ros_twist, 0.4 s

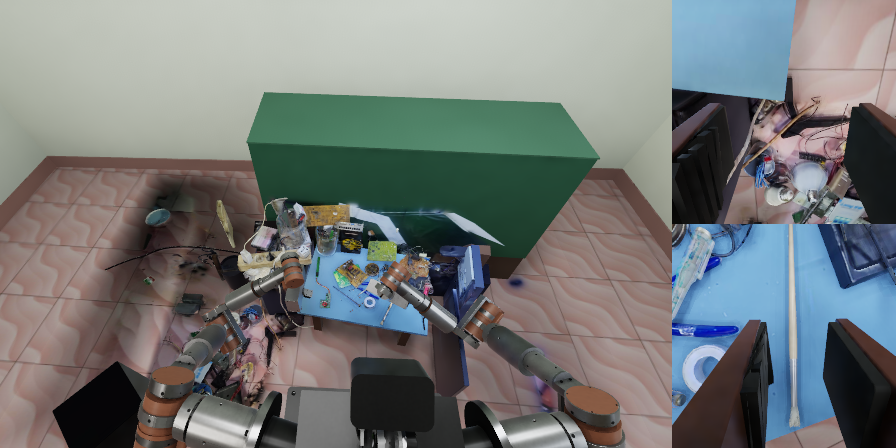R 472 -105 120, 40 -21 -89, -46 -89 0, 21. L 443 238 108, 0 -1 -100, -100 3 0, 44. Camera -93 63 1229, 63 4 -78, 5 -100 -1

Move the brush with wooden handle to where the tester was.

finished: true
